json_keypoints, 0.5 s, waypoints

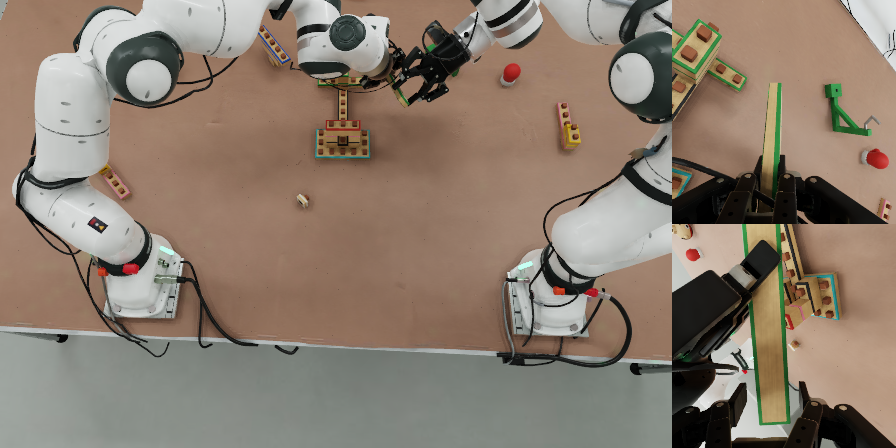R 391 -131 228, -44 74 -51, -28 -65 -71, 56. L 494 -105 170, 42 -32 -85, 42 -76 50, 17. Camera -307 -3 1138, 36 2 -93, 5 -100 -1
{"right": {"points": [444.5, -219.8, 289.2, 401.9, -106.5, 255.0, 381.0, -155.7, 201.5]}, "left": {"points": [443.7, -65.6, 271.5, 501.3, -118.4, 178.6, 485.9, -90.7, 160.5]}}

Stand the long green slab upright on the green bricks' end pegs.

{"right": {"points": [468.6, -214.1, 315.1, 437.7, -104.1, 262.4, 423.4, -158.3, 211.8]}, "left": {"points": [459.9, -50.9, 273.5, 512.7, -98.8, 176.5, 503.4, -84.2, 166.3]}}
